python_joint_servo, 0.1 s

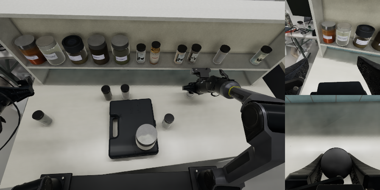R joints -10 107 -58 10 18 -15, 422 -334 67, 49 0 -87, 0 -100 0, 42. L joints 15 52 -40 -4 18 4, 297 374 309, 88 22 -42, 24 -97 0, 99. Camera 14 -21 694, 51 -5 -86, -5 -100 3
right.servo_j([-0.180, 1.869, -1.018, 0.175, 0.312, -0.266])
right.gripper.move(0.042)
left.servo_j([0.265, 0.907, -0.705, -0.064, 0.314, 0.073])
left.gripper.move(0.099)

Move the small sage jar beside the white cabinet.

right.servo_j([-0.178, 1.884, -1.009, 0.162, 0.287, -0.247])
right.gripper.move(0.000)
